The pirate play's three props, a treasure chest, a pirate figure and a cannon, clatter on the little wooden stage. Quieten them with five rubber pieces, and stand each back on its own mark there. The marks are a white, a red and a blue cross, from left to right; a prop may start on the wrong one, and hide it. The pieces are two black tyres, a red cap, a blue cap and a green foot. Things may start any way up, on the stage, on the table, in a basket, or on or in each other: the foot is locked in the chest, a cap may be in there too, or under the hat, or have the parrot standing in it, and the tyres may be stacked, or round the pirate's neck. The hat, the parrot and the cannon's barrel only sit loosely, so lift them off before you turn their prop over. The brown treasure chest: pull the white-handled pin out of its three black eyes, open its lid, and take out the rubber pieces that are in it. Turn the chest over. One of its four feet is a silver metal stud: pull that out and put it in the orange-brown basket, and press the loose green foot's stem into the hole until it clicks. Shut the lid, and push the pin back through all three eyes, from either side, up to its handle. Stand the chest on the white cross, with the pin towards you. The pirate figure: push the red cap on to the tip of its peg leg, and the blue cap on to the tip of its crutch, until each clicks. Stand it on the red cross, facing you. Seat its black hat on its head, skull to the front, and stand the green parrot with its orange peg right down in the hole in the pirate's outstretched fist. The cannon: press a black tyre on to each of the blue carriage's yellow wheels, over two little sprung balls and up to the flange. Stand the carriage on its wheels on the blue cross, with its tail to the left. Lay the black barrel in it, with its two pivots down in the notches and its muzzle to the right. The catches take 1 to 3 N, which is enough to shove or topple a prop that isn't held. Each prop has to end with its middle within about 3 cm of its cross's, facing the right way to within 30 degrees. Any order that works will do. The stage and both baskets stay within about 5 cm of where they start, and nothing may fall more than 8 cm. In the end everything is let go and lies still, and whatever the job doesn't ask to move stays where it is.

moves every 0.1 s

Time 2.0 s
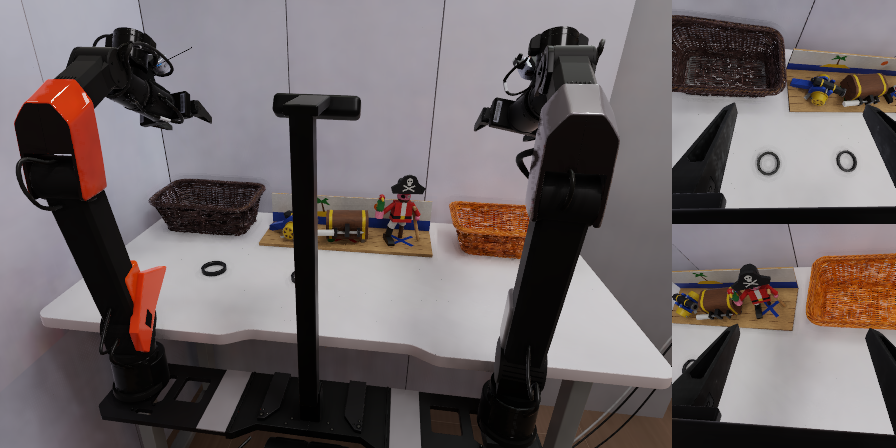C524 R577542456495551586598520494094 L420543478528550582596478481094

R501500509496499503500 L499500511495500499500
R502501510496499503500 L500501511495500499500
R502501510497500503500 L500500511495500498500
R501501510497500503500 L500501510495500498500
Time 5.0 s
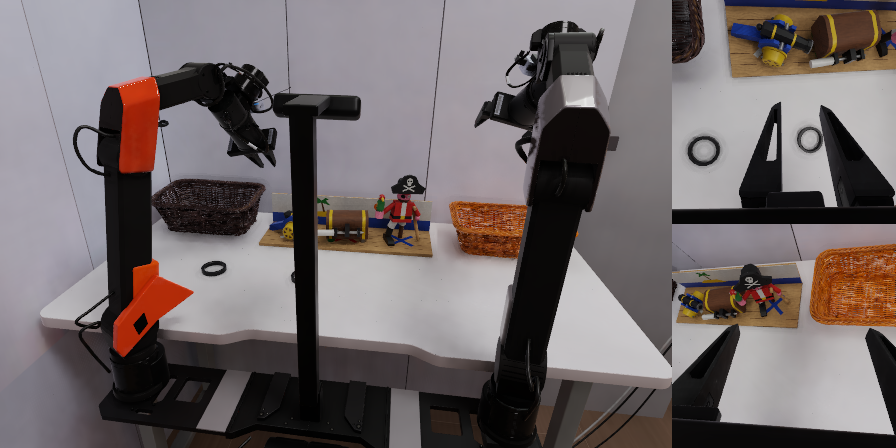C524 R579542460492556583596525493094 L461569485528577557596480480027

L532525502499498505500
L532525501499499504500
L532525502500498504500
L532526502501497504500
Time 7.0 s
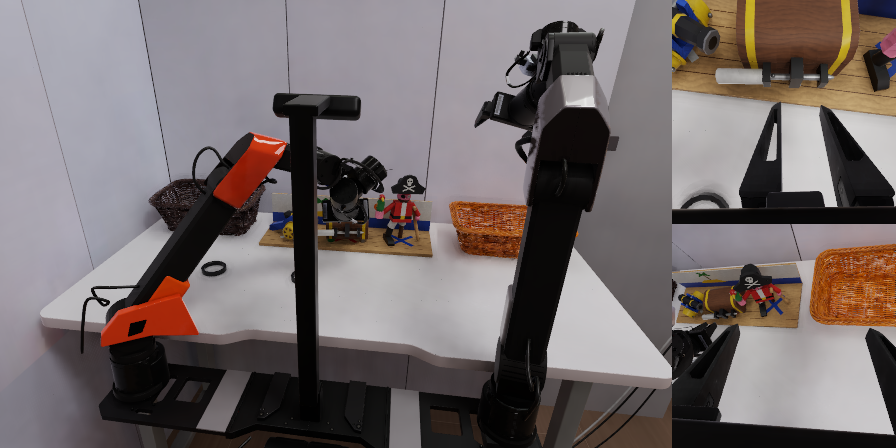C524 R579542460492556583596525493094 L504605491505566575600494499027

L501507507
L501506507501499500500
L502505506
L501505505
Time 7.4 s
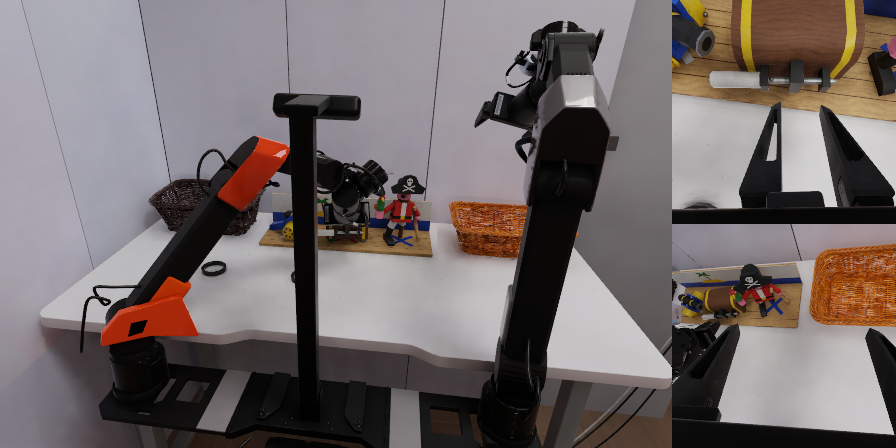C524 R579542460492556583596525493094 L505608493504565576600494500027

L500503504
L500500502
hold
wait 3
L500505509
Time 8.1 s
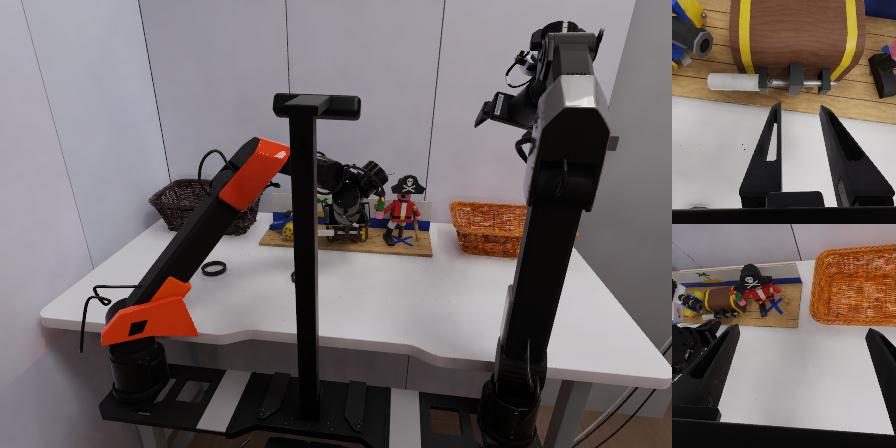C524 R579542460492556583596525493094 L505608494504565576600494500027

L499509515501500501500
L498511515
L499510511
L501509509
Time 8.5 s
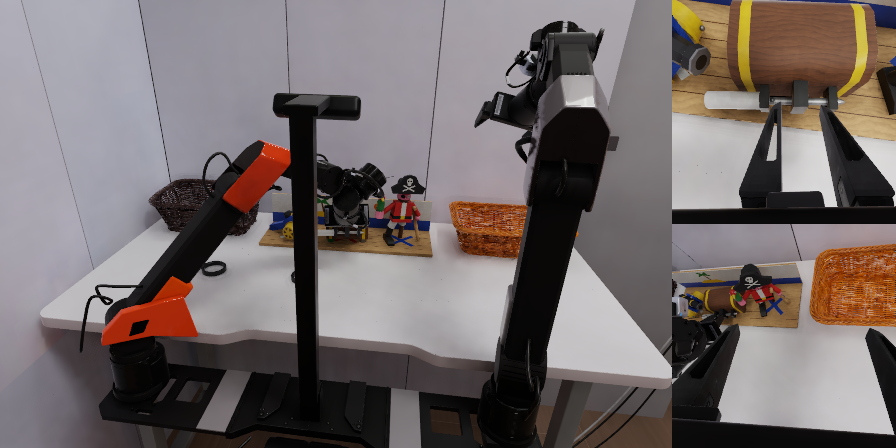C524 R579542460492556583596525493094 L505611499503564577600495500027

L500508508
L500507507
L501505505
L501505505
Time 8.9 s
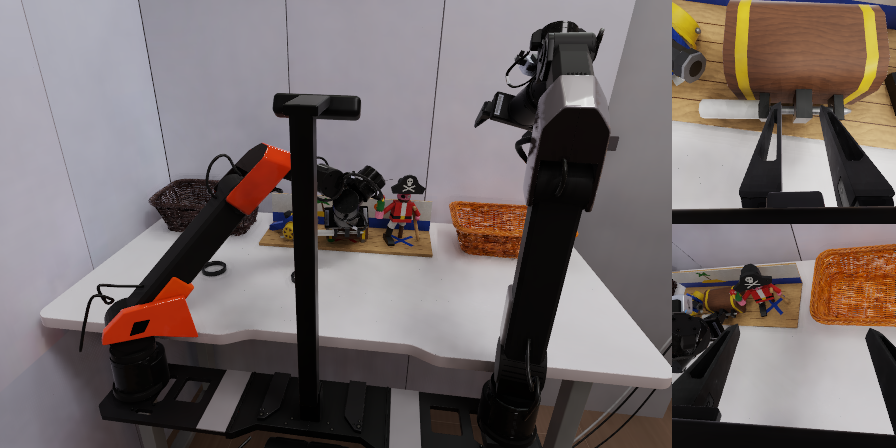C524 R579542460492556583596525493094 L505613501503564577600495500027

L501506506
L500505507
L500504504
L501502502500500500473
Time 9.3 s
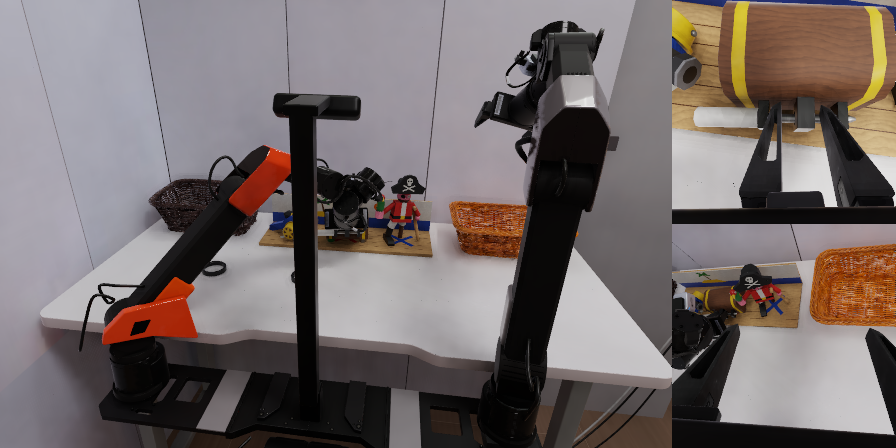C524 R579542460492556583596525493094 L505615503503564577600495500021

L501500500500500500473
L501500500500500500487
L501500500500500500489
L501500500500500500489
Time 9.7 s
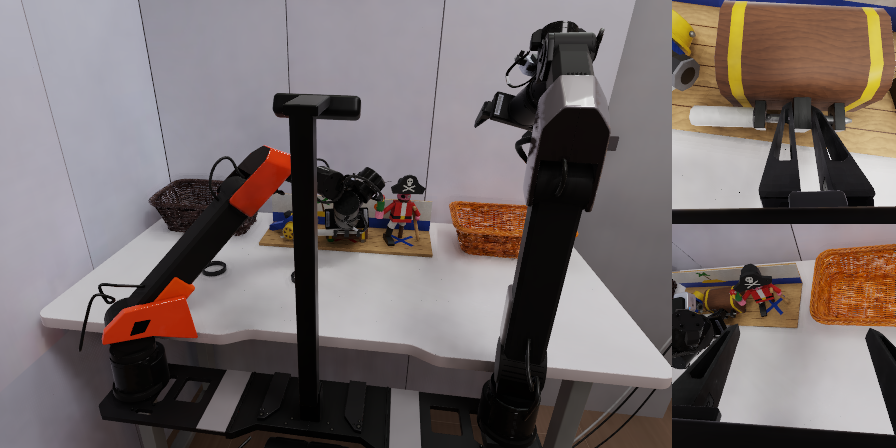C524 R579542460492556583596525493094 L505615503503564577600495500012

L500500500500500500489
hold
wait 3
L500489500
L500478501
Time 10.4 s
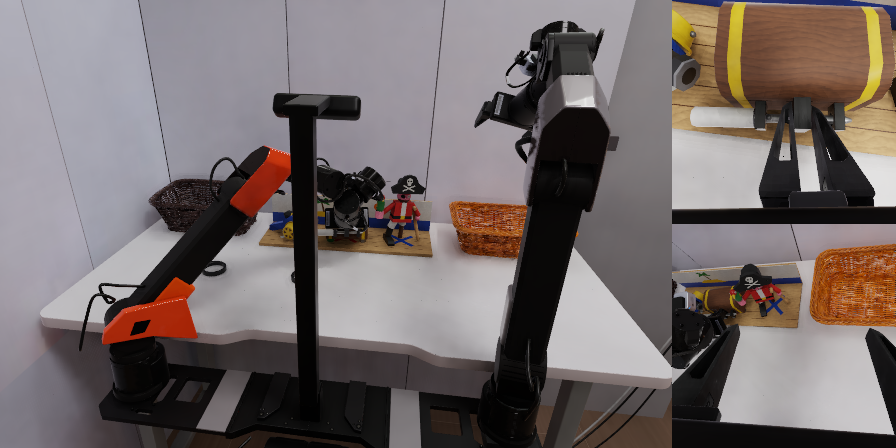C524 R579542460492556583596525493094 L505614503502565576600497500012

L497468504501500497490
L494459508502499494490
L491463508502499494490
L489459509502499492490
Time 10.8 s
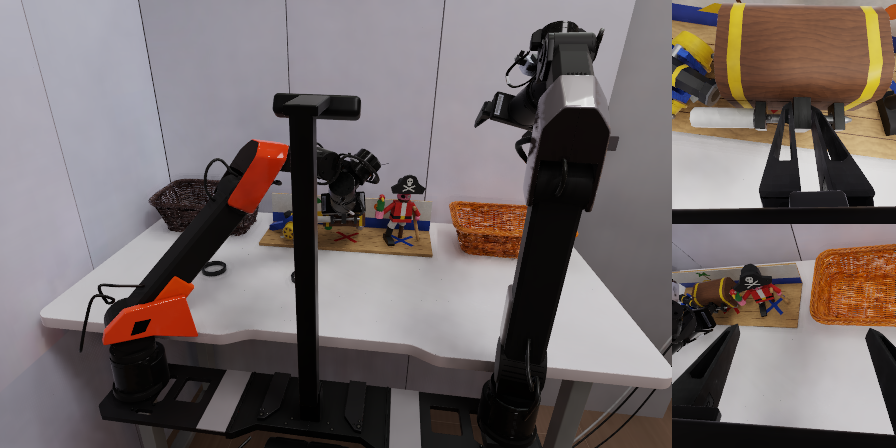C524 R579542460492556583596525493094 L502605505504566575600493500012

L487458507501500491490
L483453508501500490490
L488464506502500493490
L489464502502501492490
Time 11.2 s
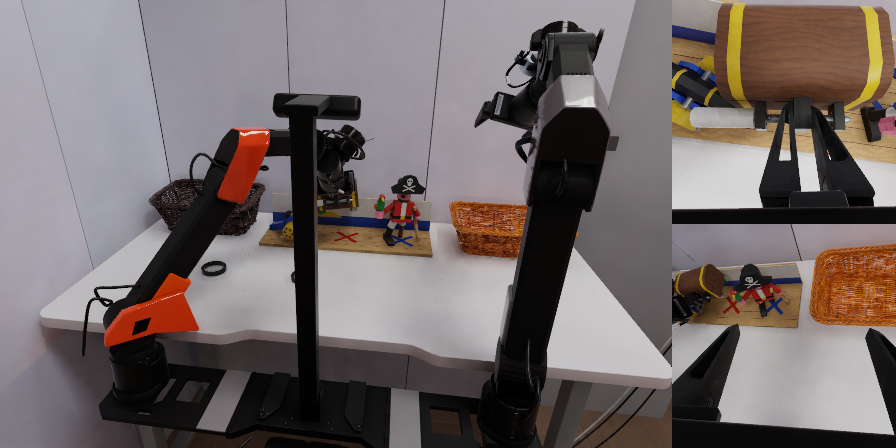C524 R579542460492556583596525493094 L497593507510566574599485500012

L488463499500503490490
L484455497499504488490
L485452491499506486490
L490454483498510485490
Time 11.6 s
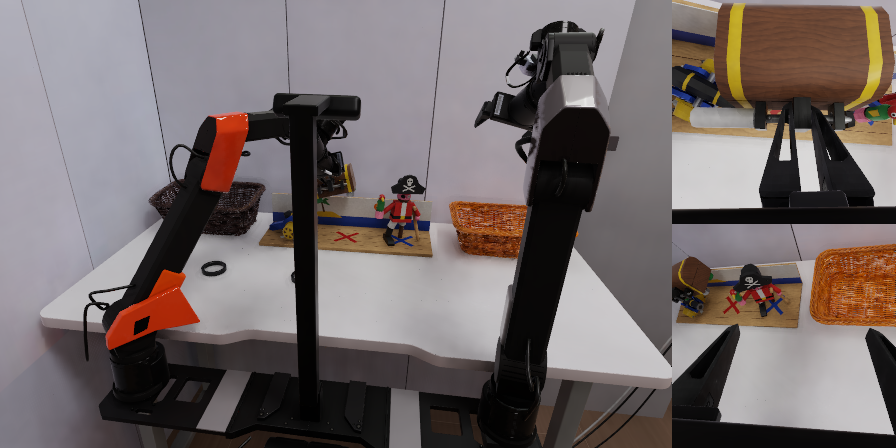C524 R579542460492556583596525493094 L494583505525568568595471494012

L500466473496514487490
L507476468496516489490
L512489467496515492490
L515497466496515495490
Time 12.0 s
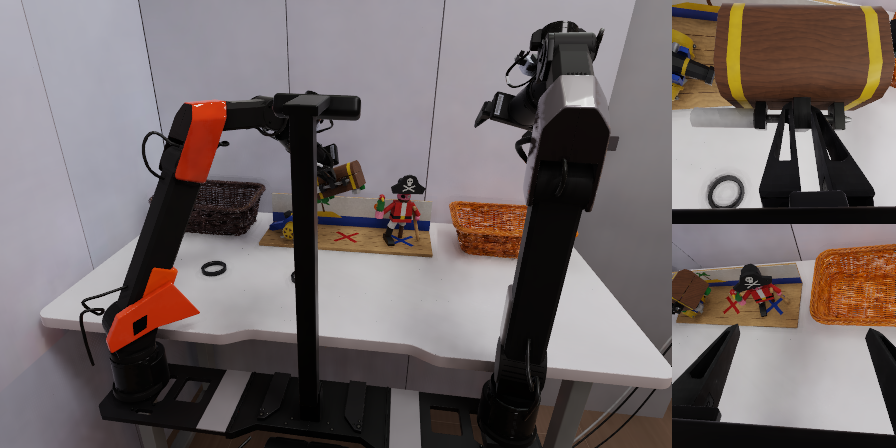C524 R579542460492556583596525493094 L496579493546571554589460478012

L514498473498512496490
L513501474499511497490
L514503472499512497490
L516504470498513497490
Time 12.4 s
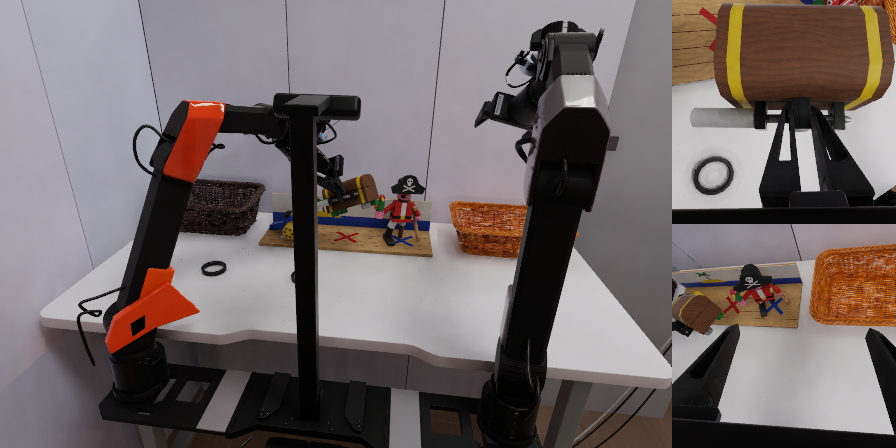C524 R579542460492556583596525493094 L502584481555573542584457466012

L515505470499513498490
L514507470499513498490
L514508469499513498490
L513509469500513499490
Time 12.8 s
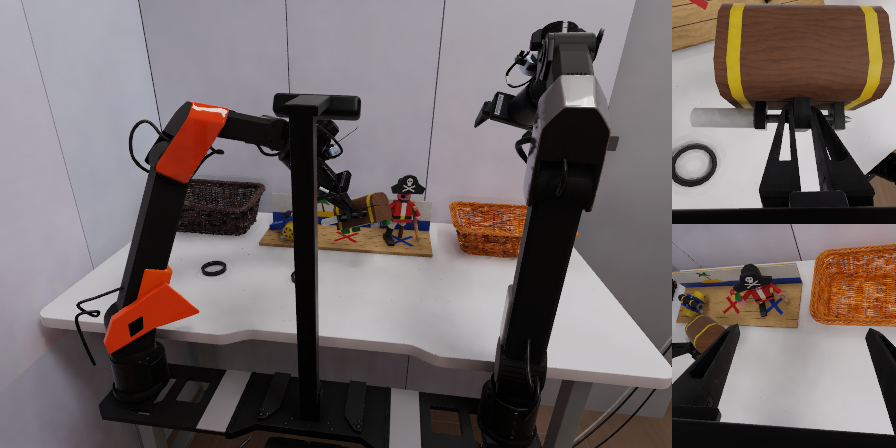C524 R579542460492556583596525493094 L507590470560574529577456453012

L512509468501514499490
L512509467501514499490
L510509467502514499490
L509510467502514498490
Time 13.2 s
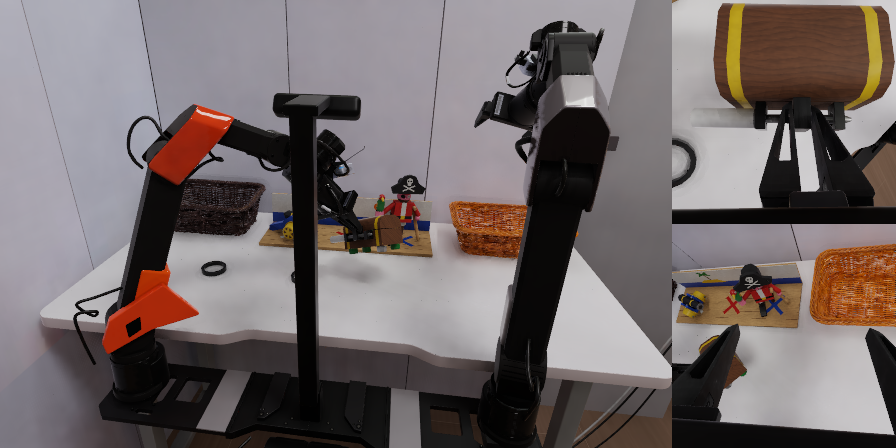C524 R579542460492556583596525493094 L511597457563575517567457439012

L508508469502513498490
L506508469504514499490
L506508468505515498490
L505505472504512498490
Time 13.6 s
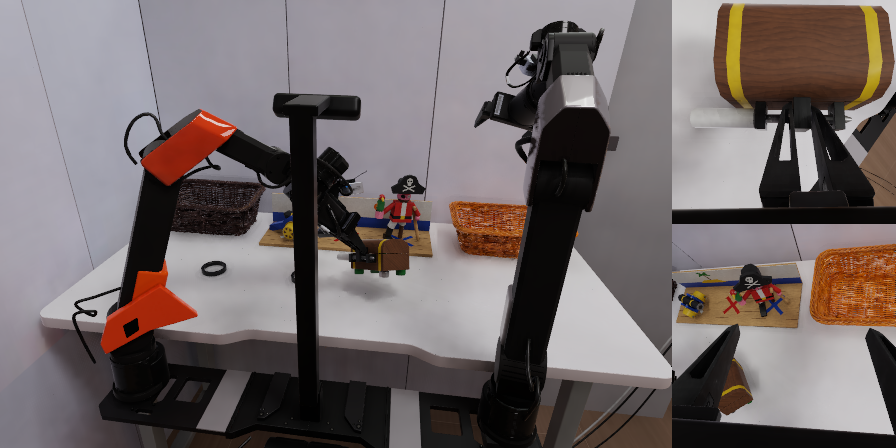C524 R579542460492556583596525493094 L512603445565576508555460426012

L504505472505513497490
L504506469508516496490
L503502477505512497490
L501500479506511497490
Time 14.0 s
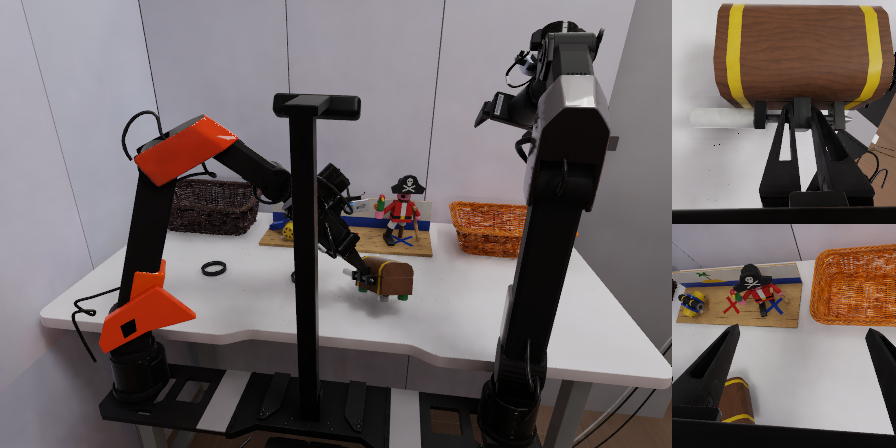C524 R579542460492556583596525493094 L513608434566575501540466415012

L502500478510514495490
L501500474512516494490
L500499475512516494490
L501495482513514493490
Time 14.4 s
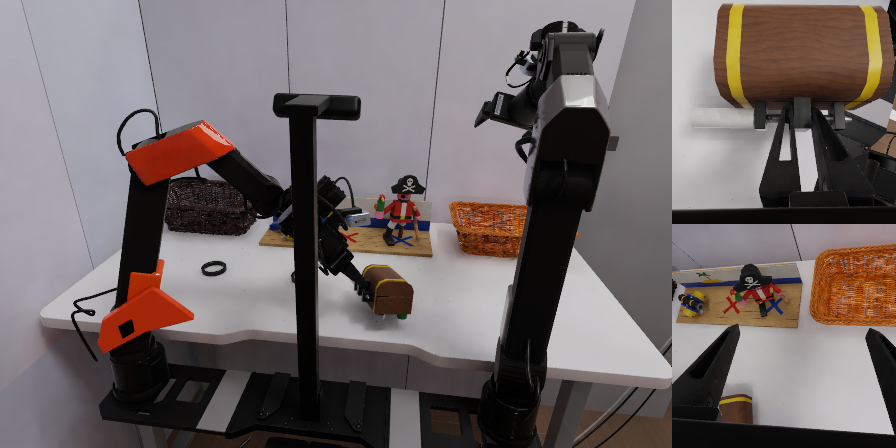C524 R579542460492556583596525493094 L512610426570572498519478404012

L501493486514512492490
L502493491513510492490
L502494494512508492490
L502498498508504494490
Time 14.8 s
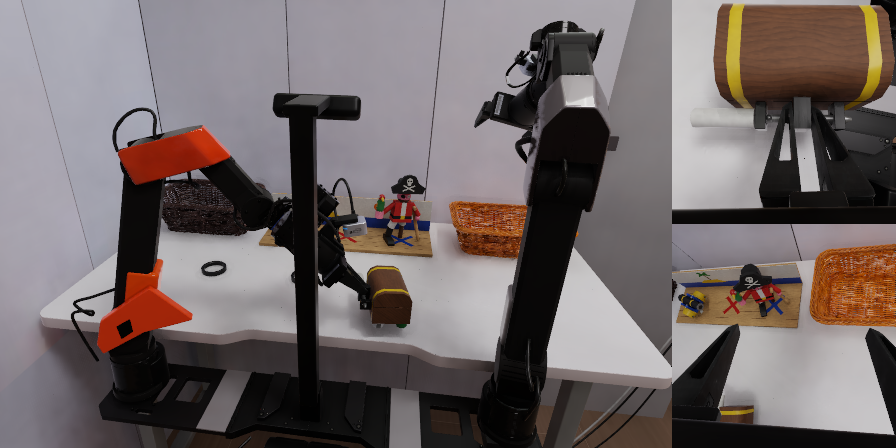C524 R579542460492556583596525493094 L512611422575567499505493400012

L501502499504502495490
L502505500502501497490
L502507501
L502504501
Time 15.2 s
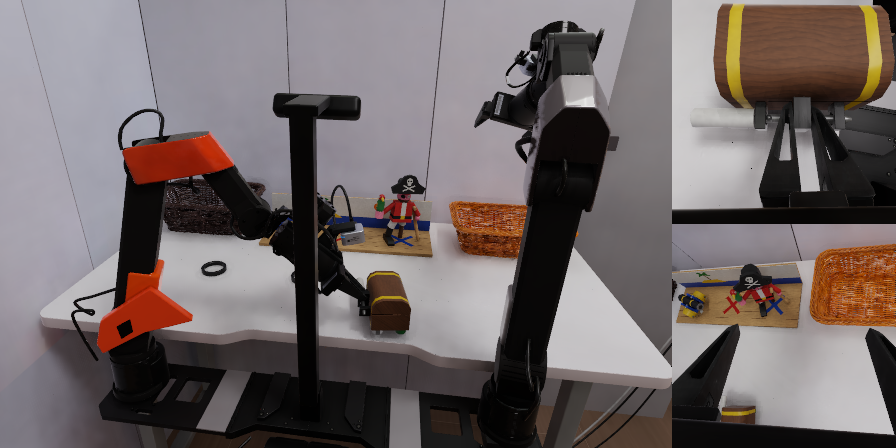C524 R579542460492556583596525493094 L512615422575566500504495400012

L502502501
L503501501
L503503501
L503501501
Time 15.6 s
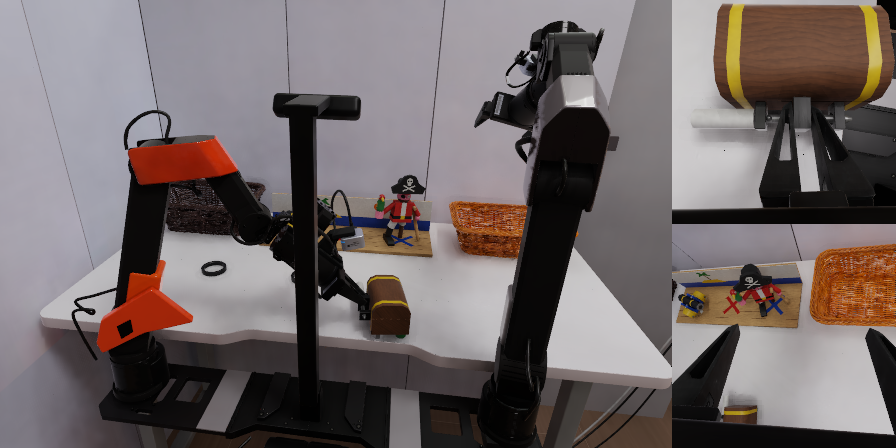C524 R579542460492556583596525493094 L512616422576565500504495400012

L502502501
L501504501
L501504500
L501502500500500499514
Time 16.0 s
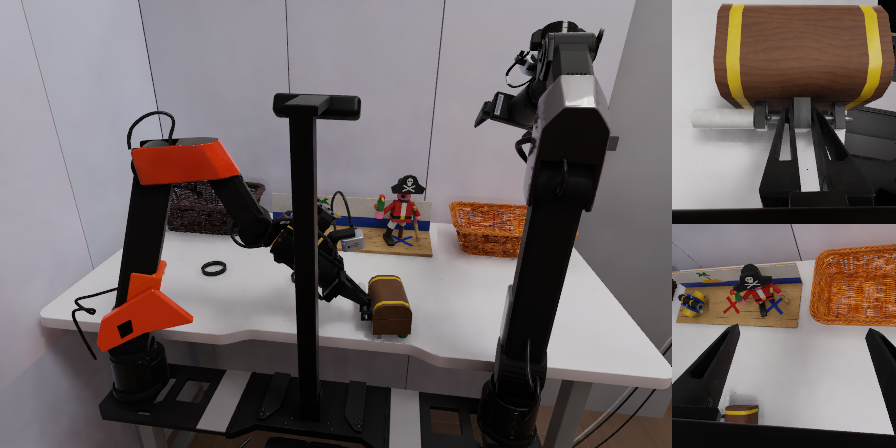C524 R579542460492556583596525493094 L513617422577564500504496400013

L500501500500500500514
L500501500500500500512
hold
hold
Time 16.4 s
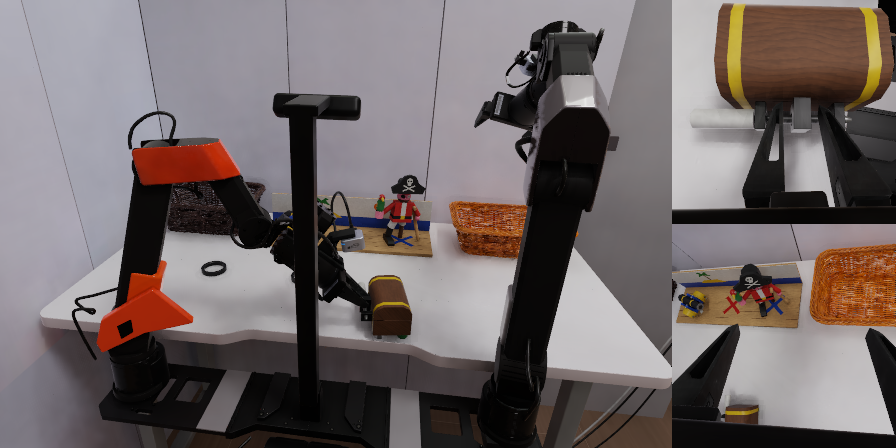C524 R579542460492556583596525493094 L513617422577563500504496400025

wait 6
R502507499497503502500
R504514498494505504500
R505524496489507506460
R506532495486510508460
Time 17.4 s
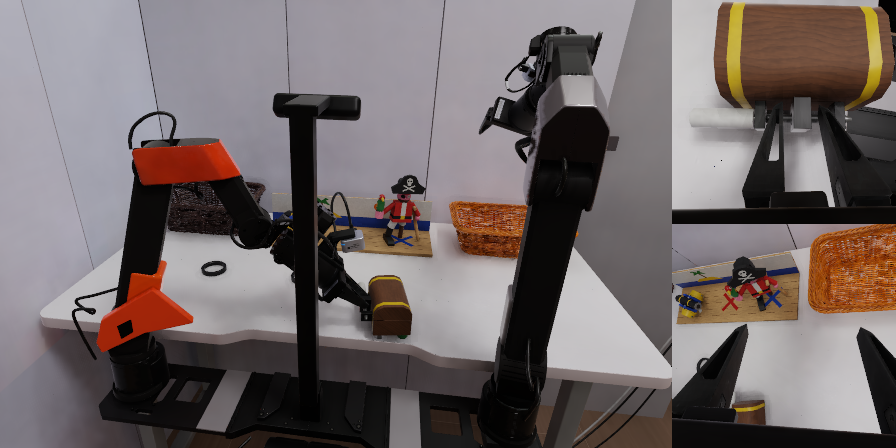C524 R580547459494562578594531483072 L513617422577563500504496400025

R506536494484511508460 L491493499
R504536493484510508473 L483486499
R501534492485510509485 L478479499499499499500
R500533491485510509495 L478475501498498499500
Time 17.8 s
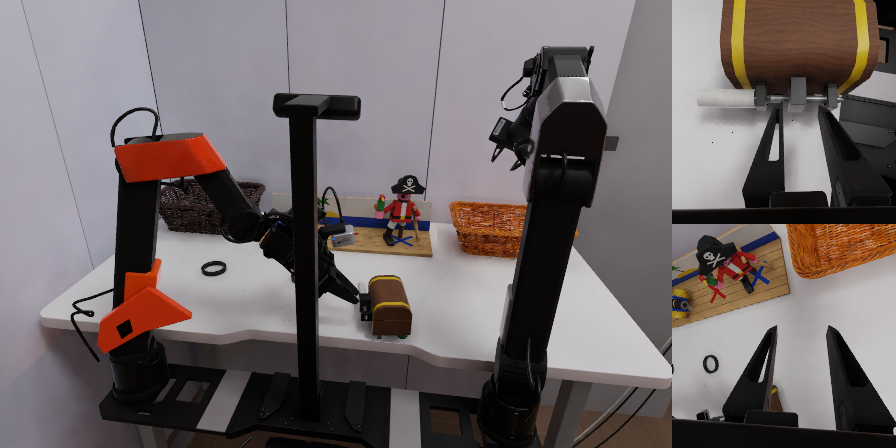C524 R582560456496575566585537463036 L507614422576564500504495400025

R498533490484510509500 L483481502492495501512
R497532490484510509500 L490485504487491502512
R494531490484510509500 L496490506485490502507
R493530490485510509500 L498493507484490503500
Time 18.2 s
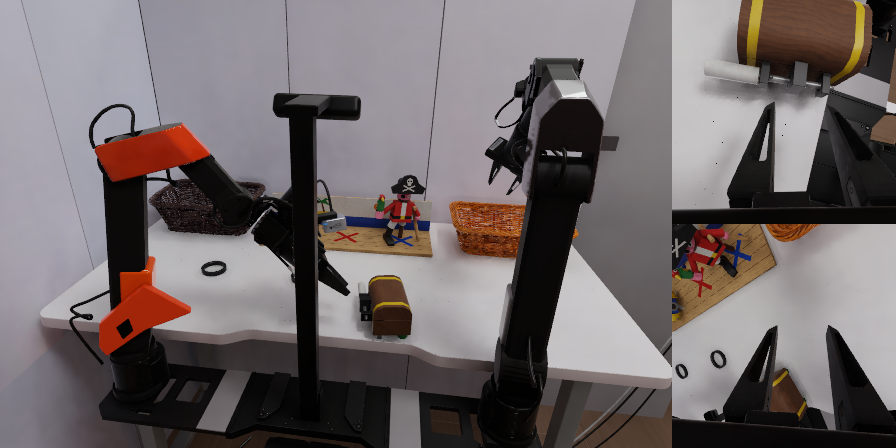C524 R580571453494586551573539443035 L503610423574567496516477404036

R490528489485510509500 L499495508484490504500
R489527489484510508500 L501496508484490504500
R486526490484510507500 L501499509484490505500
R484525490484510507500 L501501510484490506500
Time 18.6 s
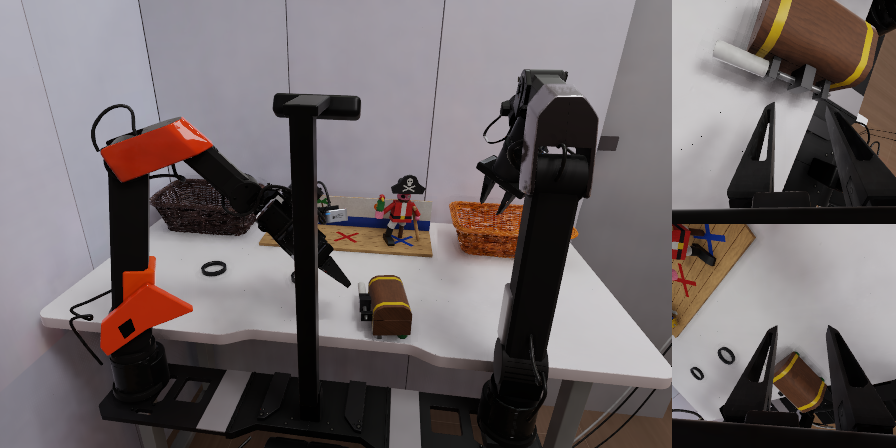C524 R575580449489593535558534426035 L503609425570570490531457415036

R482524490484510506500 L502501511484489506500
R480523490483510505500 L503502511483490506500
R477523491483510504500 L503503511483490505500
R475522491483511502500 L502504513483490506500
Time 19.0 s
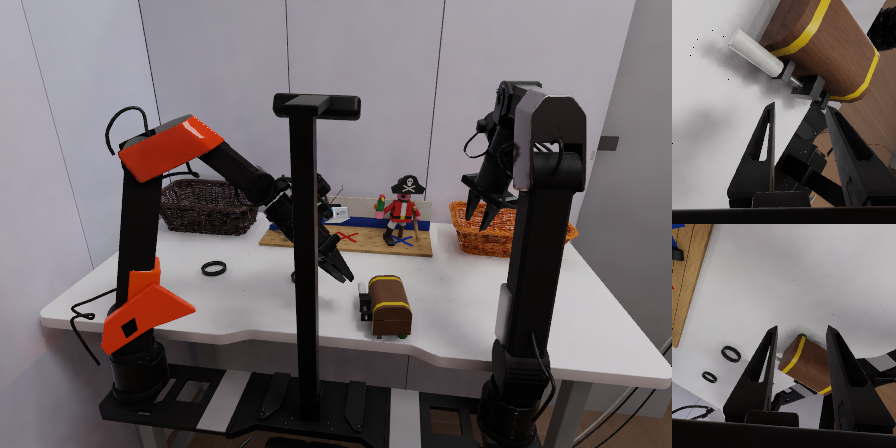C524 R567588446486597517541522412035 L504609429566573482546442433036

R471522491483511500500 L502505513483491506500
R468521491483510499500 L503505514483491506500
R467520490485509496500 L503506513484492506500
R467518490487508494500 L502505513485492506500
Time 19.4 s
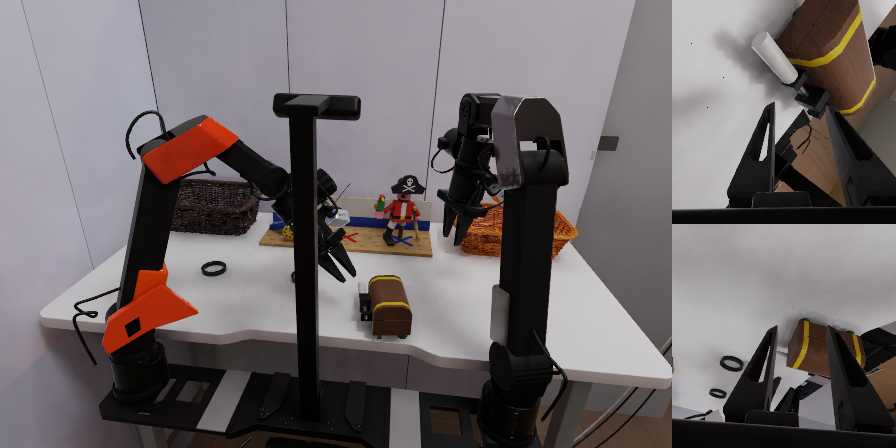C524 R555595442489599499525502403035 L505611433563573473557433453036

R474513493491505495500 L502504510489494504500
R474512492492505493500 L502504510490495503500
R470512491493506491500 L501504509488495503500
R467513490494504492500 L501504511488494504500
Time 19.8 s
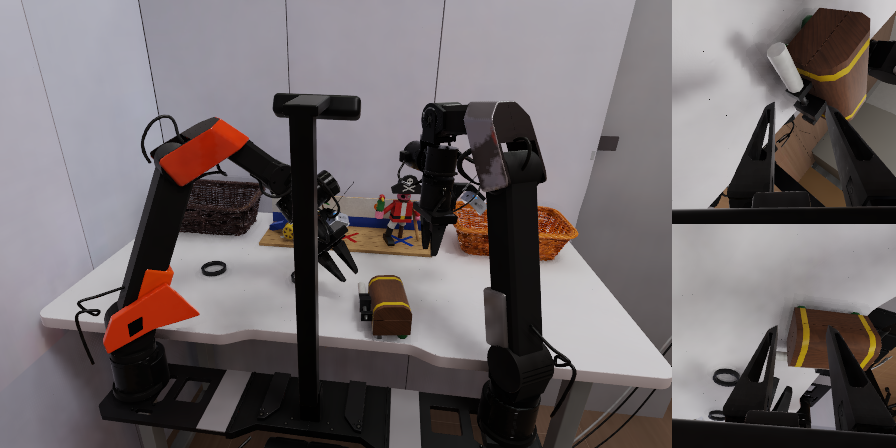C524 R543600439497599489515490402035 L505612437562571466563429468036

R468513489496504491500 L501504510488495504500
R469512488498505489500 L501504510488495503500
R466512486499504489500 L501505511488495503500
R466512485501503490500 L501505511487495503500
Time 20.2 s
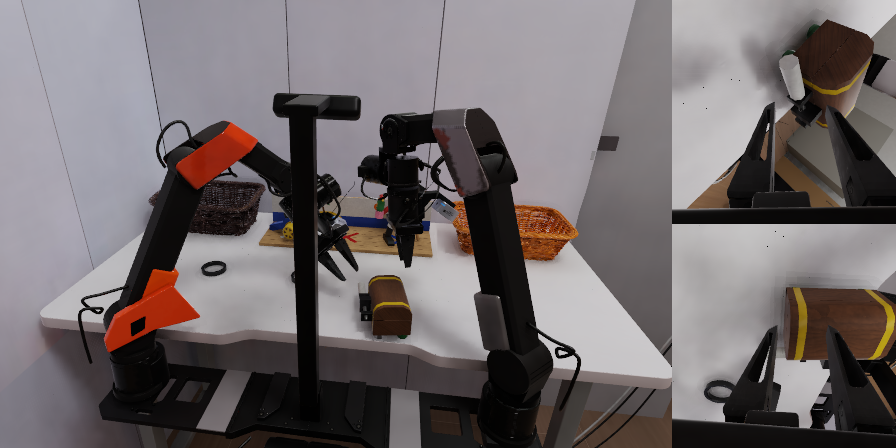C524 R531604434509599487504487401035 L506613440562567458568428484036

R467513484503502490500 L501504511487495503500
R468512484504502490500 L501504511487495503500
R480508490502500494500 L501503507492497502500
R483507491503499496500 L502504503495498501500
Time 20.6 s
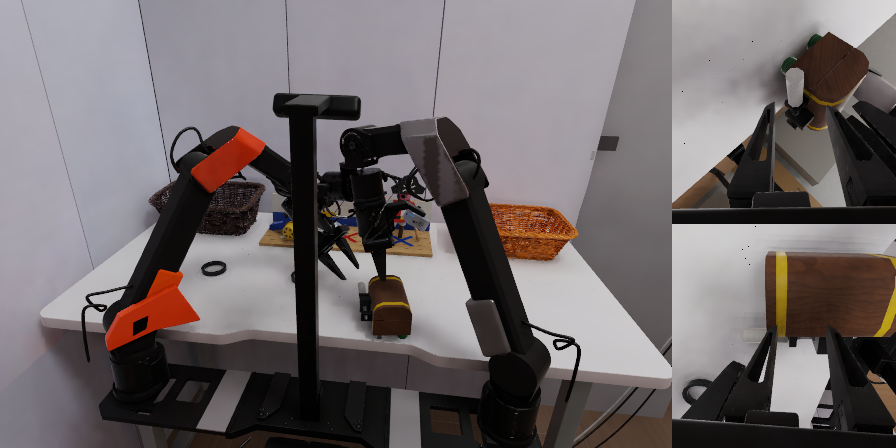C524 R520607429519598491500490400035 L506614443562563452570429498036

R484506491505502495500 L503504500495498501500
R481506488505500496500 L503504501496498501500
R484506490504500497500 L503503502496499501500
R488505493503500497500 L503502502497499500500
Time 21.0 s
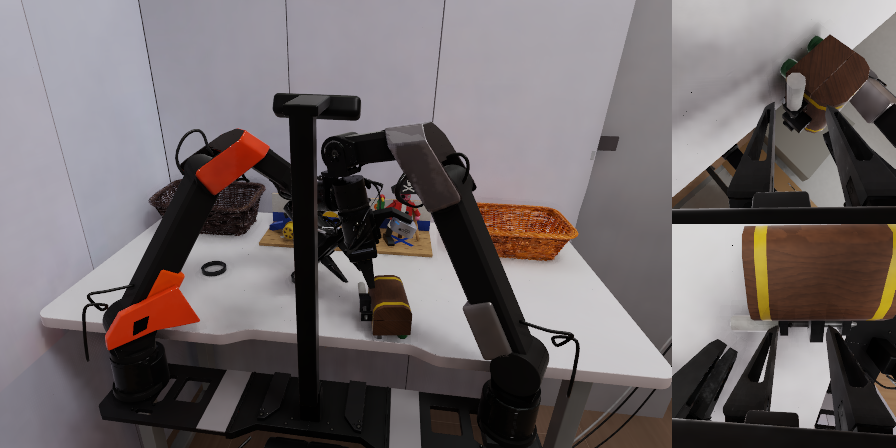C524 R514609426524597496497497400035 L507616443562560450571430503036

R493503497 L501501502
R495504496501500498500
R497504495502501498500
R496504494502500498500
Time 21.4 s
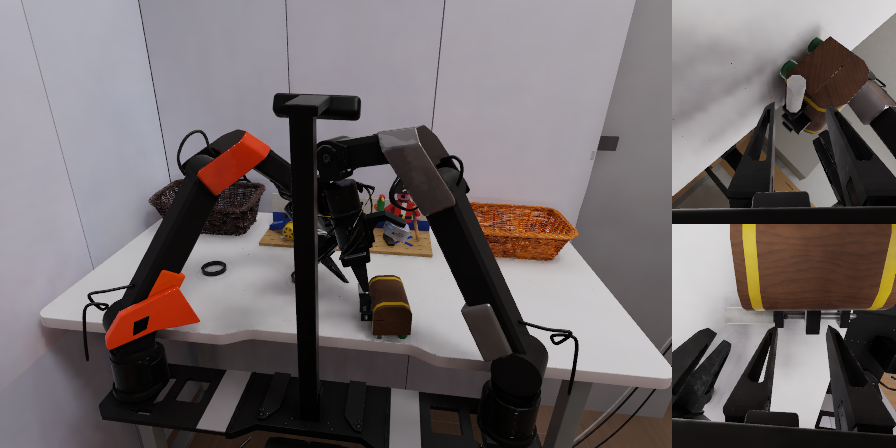C524 R512610424525597498497499400035 L508616443562560450571430504036

R496504494502499498500
R497505494502500497500
R497505494502500497500
R498504496
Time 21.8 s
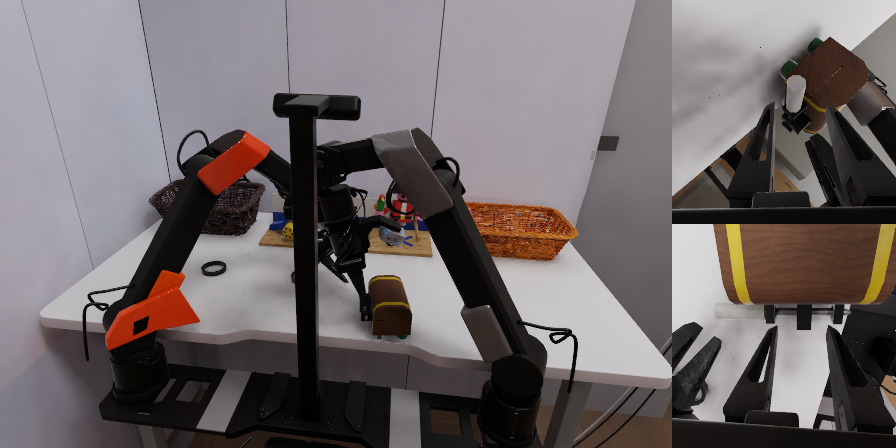C524 R511611422528596501497502400035 L507616443562560450571430504036

R500502499
hold
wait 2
R503508500500499500500
R505516500500498500500
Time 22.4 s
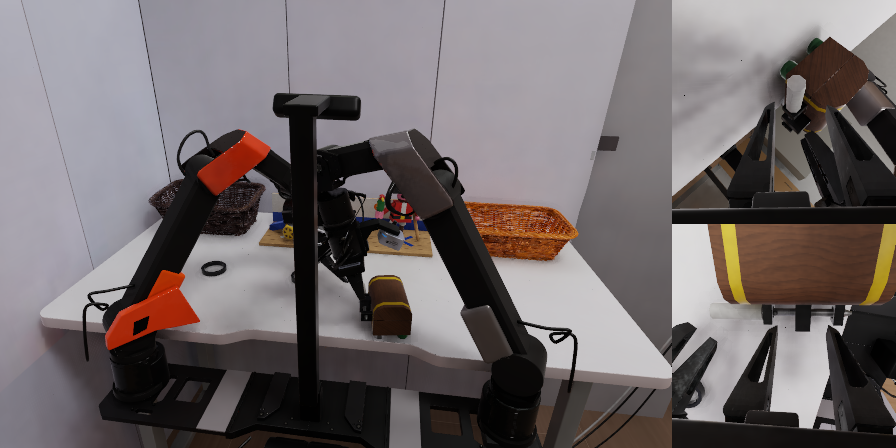C524 R510614422528596501498502400035 L507616443562560450571430504036

R506515499 L505506496499499499500
R505510499 L509510493498499499500
R503505500 L507511491
R502502500500499500465 L507509491
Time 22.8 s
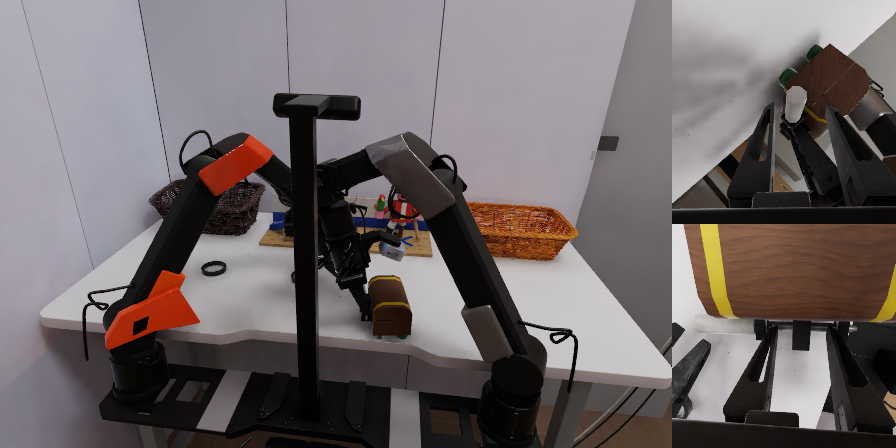C524 R512618422529596501499501400028 L510618442564558450570429507036

R502499500500500500465 L507509493499500500500
R501498500500500501479 L506508494
R501499500500500501489 L505508494
R501499500500500500489 L503506496
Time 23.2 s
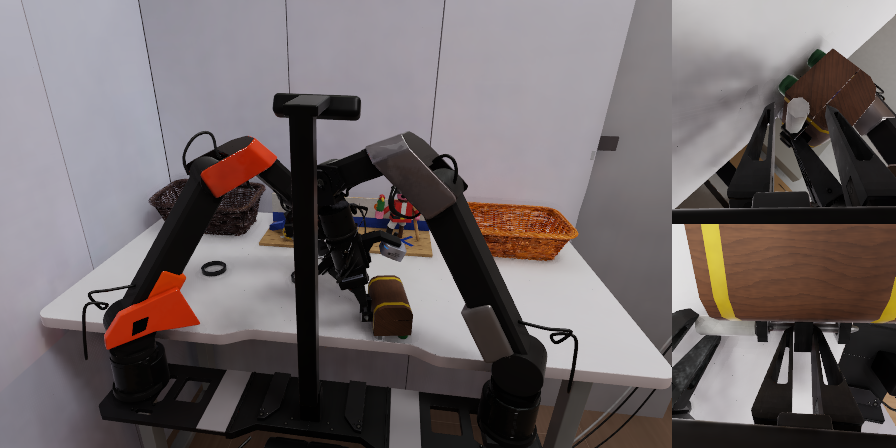C524 R512618422529596501499501400012 L512620440564558450570429508036

R501499500500500500489 L504506496
L504506495
L505506494
L503505496500500500464
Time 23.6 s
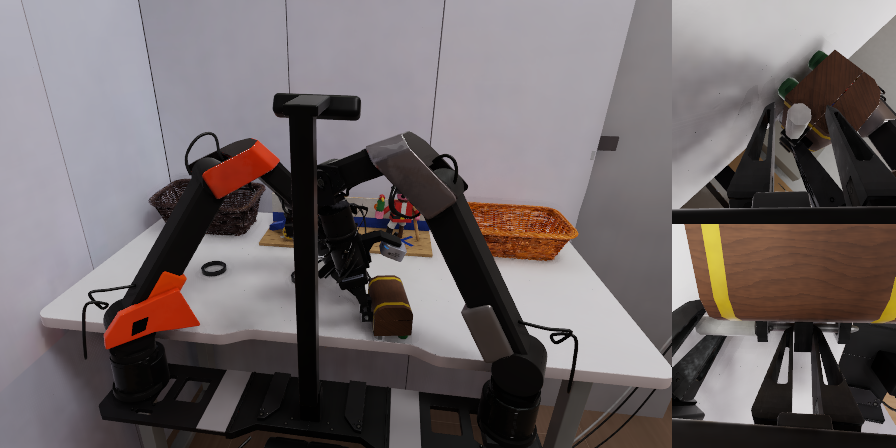C524 R512618422529596501499501400012 L513621439565557449570429508030

L501503498500500500464
L500503498500501501478
L500502499500501500486
L500502499500500500486
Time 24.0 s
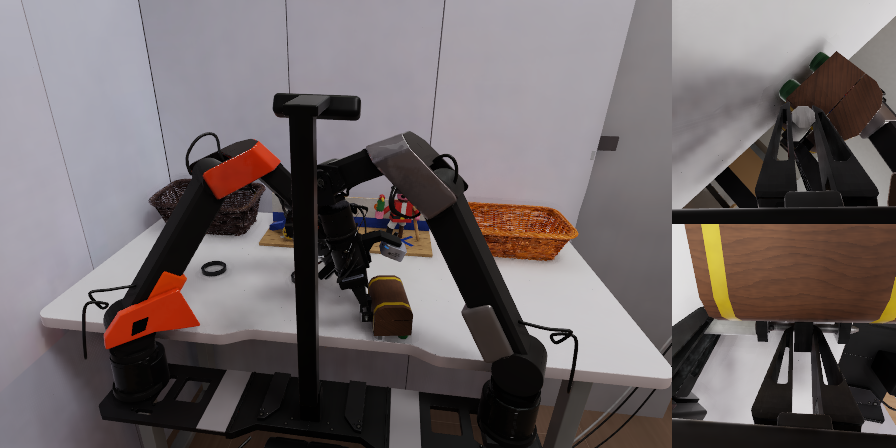C524 R512618422529596501499501400012 L513622439565557449570429508015

L500502499501500500486
hold
hold
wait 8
L500500509
